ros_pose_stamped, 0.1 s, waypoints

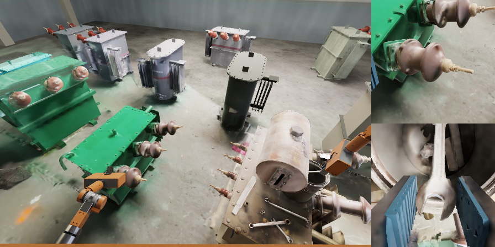R 487 -686 254, 3 3 -100, 72 -69 0, 27. L 522 387 164, 73 0 -69, 1 -100 0, 88. Base. Camera 59 1 969, 73 0 -68, 0 -100 0
right_pose: {position: {x: 0.4867, y: -0.6865, z: 0.2536}, orientation: {x: -0.919, y: -0.394, z: -0.018, w: 0.007}}
right_gripper: {position: 0.0275}
left_pose: {position: {x: 0.5221, y: 0.3869, z: 0.1636}, orientation: {x: 0.918, y: 0.005, z: 0.396, w: 0.000}}
left_gripper: {position: 0.0880}
base: {forward: 0.0000, left: 0.0000, turn_left: 0.000}

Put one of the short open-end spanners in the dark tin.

right_pose: {position: {x: 0.4899, y: -0.6837, z: 0.2309}, orientation: {x: -0.918, y: -0.394, z: -0.040, w: 0.016}}
right_gripper: {position: 0.0000}
left_pose: {position: {x: 0.5223, y: 0.3874, z: 0.1638}, orientation: {x: 0.918, y: 0.005, z: 0.396, w: -0.001}}
